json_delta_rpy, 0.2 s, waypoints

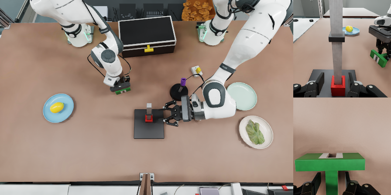R 411 -169 19, 1 -1 -100, 32 -95 1, 50. L 651 84 167, -1 -91 -42, -100 1 0, 50. Camera 820 19 943, -33 -1 -94, 0 100 -1

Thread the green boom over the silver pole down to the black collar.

{"right": {"position": {"x": 1.0, "y": 0.5, "z": -2.3}, "rotation": {"roll": 0.1, "pitch": -0.2, "yaw": 0.0}}, "left": {"position": {"x": -0.1, "y": 0.0, "z": 0.0}}}
